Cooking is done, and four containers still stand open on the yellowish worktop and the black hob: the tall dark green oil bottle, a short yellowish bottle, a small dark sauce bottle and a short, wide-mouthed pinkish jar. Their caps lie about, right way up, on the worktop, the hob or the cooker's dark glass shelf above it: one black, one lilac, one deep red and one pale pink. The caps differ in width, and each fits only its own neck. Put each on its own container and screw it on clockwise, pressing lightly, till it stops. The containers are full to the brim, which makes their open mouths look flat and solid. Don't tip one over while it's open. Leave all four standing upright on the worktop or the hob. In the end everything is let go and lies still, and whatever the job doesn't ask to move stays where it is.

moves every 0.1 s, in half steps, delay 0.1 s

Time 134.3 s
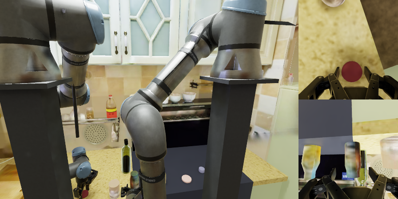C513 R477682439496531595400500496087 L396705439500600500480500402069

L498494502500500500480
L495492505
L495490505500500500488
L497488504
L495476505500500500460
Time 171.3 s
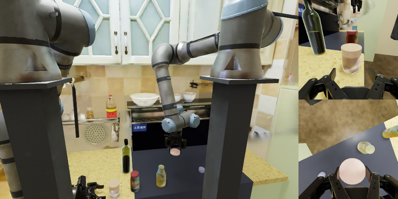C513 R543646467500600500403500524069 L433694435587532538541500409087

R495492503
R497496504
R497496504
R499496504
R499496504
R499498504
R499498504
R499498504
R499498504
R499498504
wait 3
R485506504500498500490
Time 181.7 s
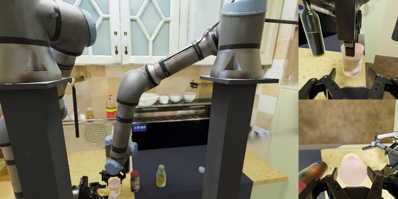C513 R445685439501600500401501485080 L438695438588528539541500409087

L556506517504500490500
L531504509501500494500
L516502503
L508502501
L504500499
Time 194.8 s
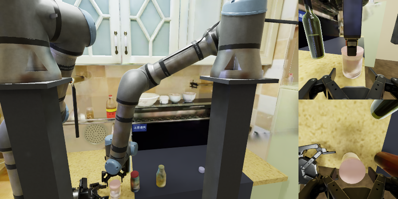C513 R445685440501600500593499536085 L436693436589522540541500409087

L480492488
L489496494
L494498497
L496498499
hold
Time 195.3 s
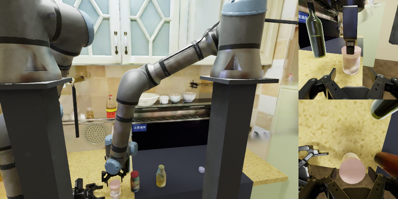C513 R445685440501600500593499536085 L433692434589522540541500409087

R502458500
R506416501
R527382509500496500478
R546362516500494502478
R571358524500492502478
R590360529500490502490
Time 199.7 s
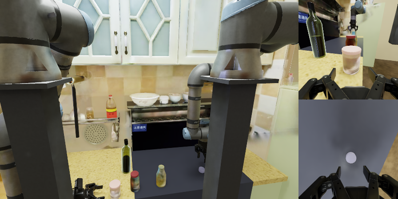C513 R601680493500600500548500412064 L433692434589522540541500409087

R505504493
R503504494
R501504494
R501504496
R501504496
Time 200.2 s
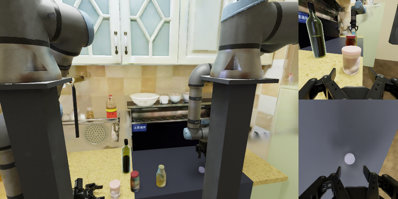C513 R603680492500600500547500412064 L433692434589522540541500409087

R501502496
R501502496
R501504494
R501504494
R501504494
R501504496
R501502496
R501502496
R501502496
R501502496
R501502496
R501502496
R501502496
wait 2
R500512502
R499538508
R500574514
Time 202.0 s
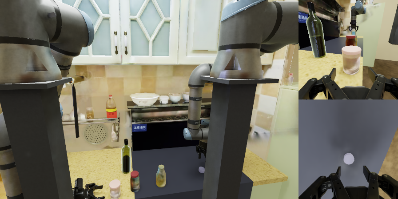C513 R603681492500600499547499412063 L433692434589522540541500409087

R501606518
R501624516
R502622512
R503600507
R501568504
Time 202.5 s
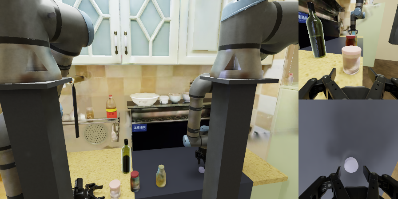C513 R603696494500600499547499411063 L433692434589522540541500409087

R502540502
R502520502
R500508502
R499504504
hold
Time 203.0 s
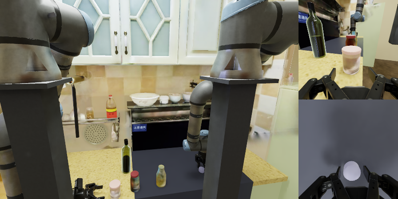C513 R603703494500600499547499411063 L433692434589522540541500409087

hold
hold
hold
hold
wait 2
R500498502502500500477
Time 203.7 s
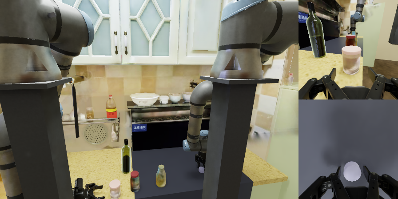C513 R603703494500600499547499412063 L432692434589522540541500409087

R500498502502500500477
R500498502502500500477
hold
R500498502500500500484
hold
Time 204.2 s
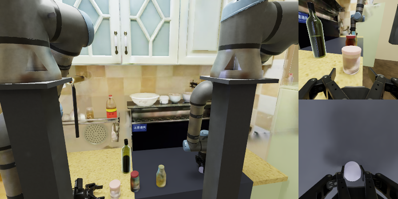C513 R603703494500600500547500412043 L432692434589522540541500409087

hold
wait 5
R500492502500500500460
R500484502500500500460
R483444495500504500460
R466406486500510500490
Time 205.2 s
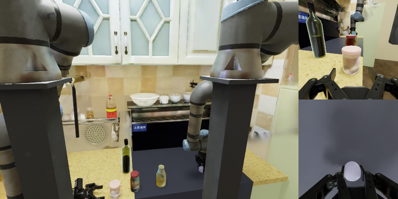C513 R603702494500600500547500412043 L432692434589522540541500409087

R437378475500518500490
R414362467500526500490
R397356460502530500490
R417388466502526500490
R413388463502526500490
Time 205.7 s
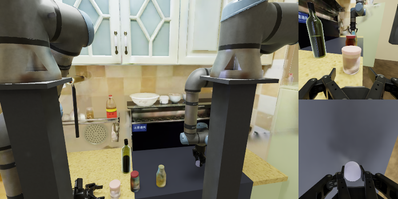C513 R593685491500600500538500407043 L432692434589522540541500409087

R438420473500520500490
R457446481500514500490
R475468490500508500490
R489484494
R494492497
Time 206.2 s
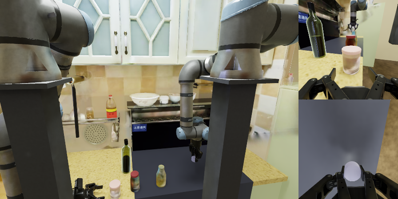C513 R585674487500600500529500404043 L432692434589522540541500409087

R498496498
hold
R486496500
R452490498
R400480493
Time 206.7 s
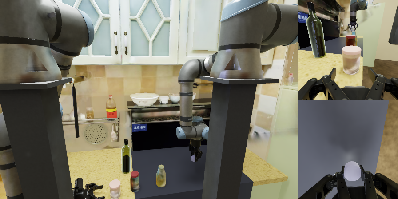C513 R583673487500600500528500404043 L432692434589522540541500409087

R341468483
R287454466
R248444443
R296454449
R285448427
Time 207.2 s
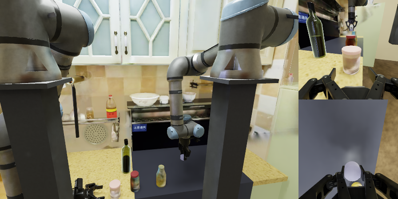C513 R559668484500600500528500404043 L432692434589522540541500409087

R284446409
R280442388
R327454406
R344454401
R371460409
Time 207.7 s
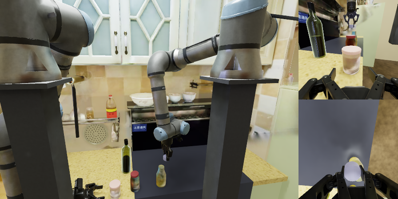C513 R528660471500600500529500404043 L432692434589522540541500409087

R399468422
R430478446
R459486467
R479492482
R491496492
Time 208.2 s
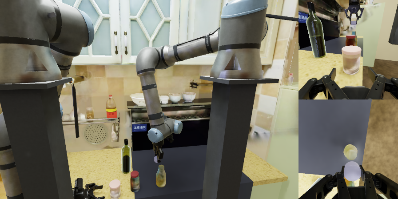C513 R513656461500600500528500404043 L432692434589522540541500409087

R497498495
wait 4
R517524507
R550566518
R567588523
R562580518
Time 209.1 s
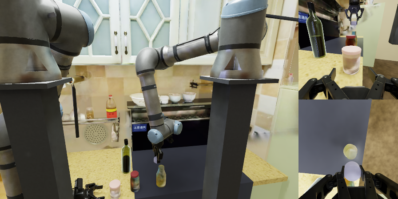C513 R514658461500600500529500404043 L432692434589522540541500409087

R547558512
R527534507
R516518503
R510510500
R506506499
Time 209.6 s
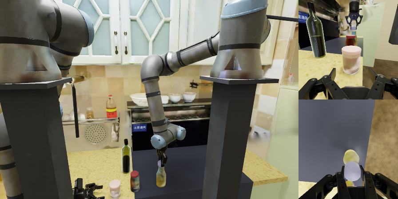C513 R520666463500600500528500404043 L432692434589522540541500409087

R506504499
R504504499
R504504499
R504504499
R504504499
R505502497
R505502497
R504502499
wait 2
R502502498
R500504498
R500506498
R500506500
R500508500
R500508500
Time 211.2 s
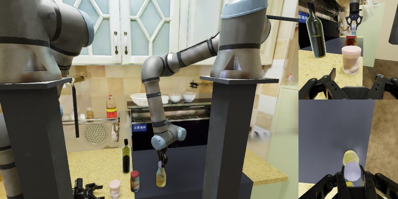C513 R521667463500600500528500404043 L432692434589522540541500409087

R500508500
R500508500
R500508498
R500508498
R500508498
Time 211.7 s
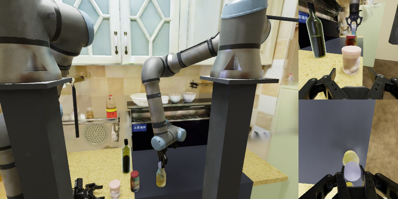C513 R521668463500600500528500404043 L432692434589522540541500409087

R500506500
R500508500
R500508500
R500508500
R500508500
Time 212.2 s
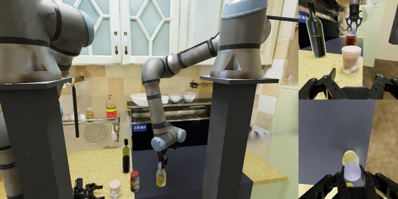C513 R521669463500600500528500404043 L432692434589522540541500409087

R500508498
R500508498
R500508498
R500508498
R500506500
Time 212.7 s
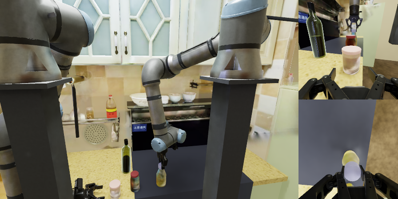C513 R521670463500600500528500404043 L432692434589522540541500409087

R500506500
R500508500
R500508500
R500508498
R500508498
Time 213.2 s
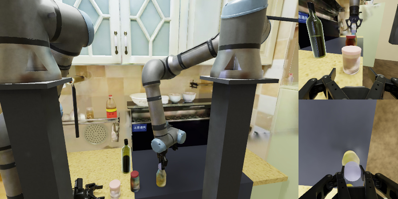C513 R521671463500600500528500404043 L432692434589522540541500409087

R500508498
R500506500
hold
hold
hold
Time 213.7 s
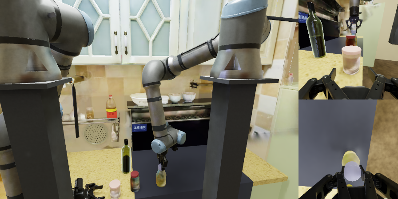C513 R521672463500600500528500404043 L432692434589522540541500409087

R500500498500500500540 L500500500500500500476
R500500498500500500540 L500500500500500500476
R500500498500500500540 L500500500500500500476
R500498498500500500540
R500498500500500500540 L500500500500500500483
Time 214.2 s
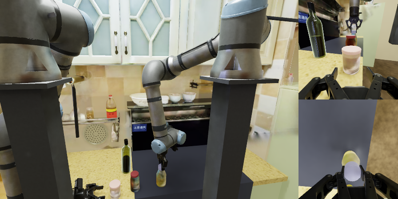C513 R521673463500600500528500404057 L432692434589522540541500409065

R500498500500500500530
R500498500500500500516
R498498500500500500505
R498498500500500500505
hold
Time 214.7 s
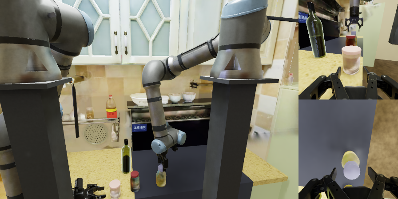C513 R521673463500600500528500404087 L432692434589522540541500409062

hold
hold
R496458489503498494500
R494416477504496487500
R490386454509494473500
R489368433513490462500
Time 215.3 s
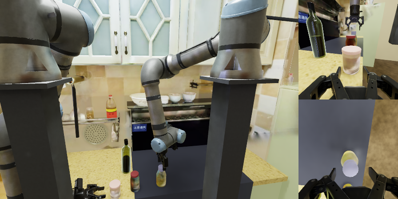C513 R521669462503600501529500404087 L432692434589522540541500409062

R488362417516488452500
R487362407519488446500
R486360402521486445500
R486360400521486445500
R490392425517490458500
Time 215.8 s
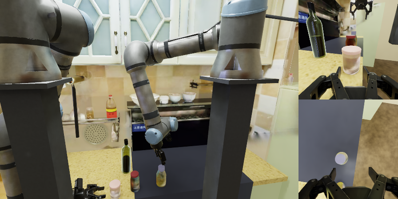C513 R519649449526596509534499406087 L432692434589522540541500409062

R494426450513492472500
R496456473509496483500
R498478486504498490500
R499490494
R500496498
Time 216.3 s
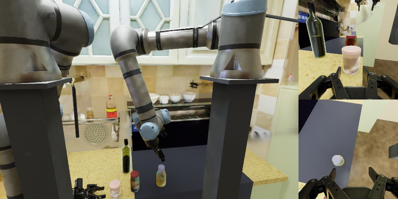C513 R518638442540590516538500407087 L432692434589522540541500409062

hold
R500506500502498498500
R502524500505496493500
R504552501509492485500
R510584502514486474500
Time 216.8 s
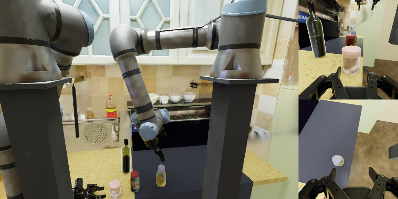C513 R517638442541589517538500408087 L432692434589522540541500409062

R513614504522478465500
R517636507530472456500
R521650510537464449500
R522658514544456444500
R523656518550448444500
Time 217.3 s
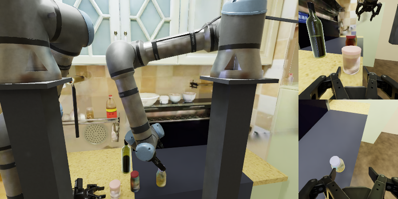C513 R519657442556575536551503414087 L432692434589522540541500409062

R521650522554440444500
R514636525556432446500
R508622528555428450500
R501604529554424454500
R493588529551424460500
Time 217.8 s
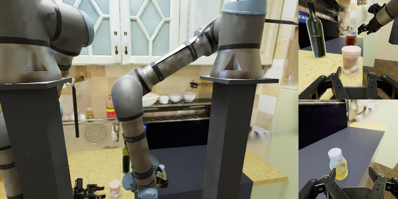C513 R521677445556547568575507434087 L432692434589522540541500409062

R487572526546426465500
R484558522539430470500
R483544517533438475500
R484532513526448480500
R488522510519462485500
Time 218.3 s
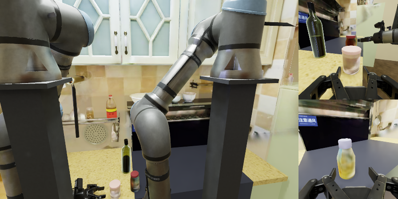C513 R519687449532520593594503467087 L432692434589522540541500409062

R493514507512476490500
R497508504507486495500
R500504502505492497500
hold
hold
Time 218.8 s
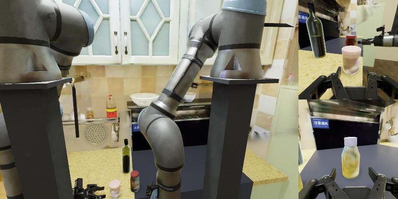C513 R518689450520512597598500480087 L432692434589522540541500409062

R504502503
R504502503
R504502503
hold
hold
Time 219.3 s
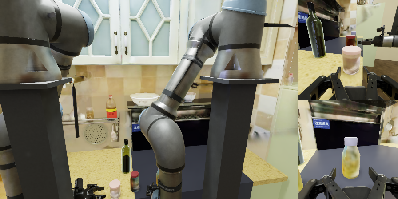C513 R518690450519512597598500481087 L432692434589522540541500409062

hold
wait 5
R501506518498500502500
R504514561
R515516606
R521512617
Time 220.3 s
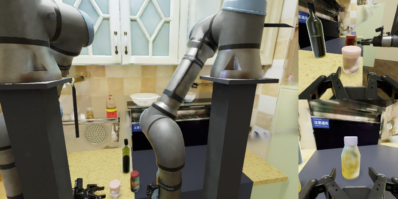C513 R518691453519512597598500481087 L432692434589522540541500409062

R519506594
R516500563
R509498534
R503498517
R501500508
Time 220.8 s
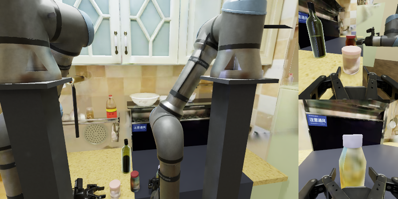C513 R521692465519513597598500481087 L432692434589522540541500409062

hold
hold
R500500500502500500460
R500500500502500500460
R500500500502500500460
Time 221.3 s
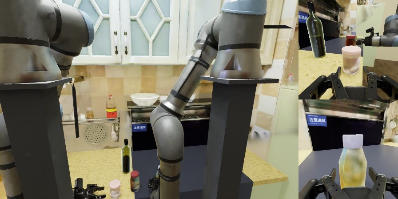C513 R521692466519512597598500481087 L432692434589522540541500409062

hold
R500500500500500500460
R500500500500500500460
R500500500500500500460
R500500500500500500460
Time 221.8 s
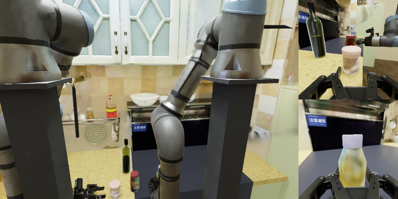C513 R521692466519512597598500481067 L432692434589522540541500409062

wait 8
L500498500500502502500
L495490505497510504500
L490480512492522509500
L484462524487534514500
L481442539482548521500
L486420557477560529500
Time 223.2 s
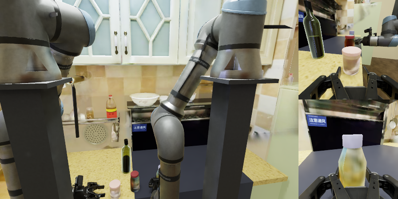C513 R521692466519512597598500481067 L432690435591526532534499406062

L497394577476570536500
L516366596474578544500
L546336613477582553500
L579308623482582562500
L573342597488562549500
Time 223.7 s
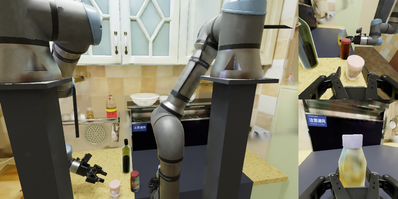C513 R521692466519512597598500481067 L433671448587547490495488401062

L604324594493562554500
L636304586499560557500
L615342564501546545500
L645316557506548550500
L672298539511548553500
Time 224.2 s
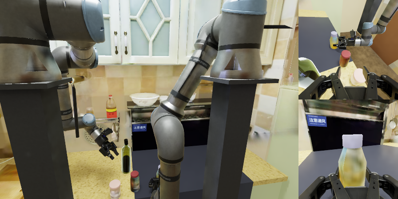C513 R521692466519512597598500481067 L447647460567566466471481406062

L642336526511538542500
L664316511517538543500
L676308491523536542500
L640346487519528534500
L649338472523528532500
